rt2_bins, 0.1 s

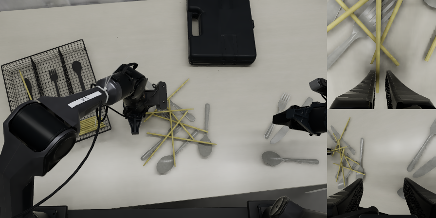R 234 -331 145, 24 49 -84, -5 -85 -52, 59. L 310 56 20, 1 -1 -100, -100 -1 -1, 15. Camera -2 0 849, 37 -3 -93, -3 -100 2

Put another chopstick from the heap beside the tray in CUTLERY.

0 128 128 128 128 128 128 103 128 128 128 128 128 128 218
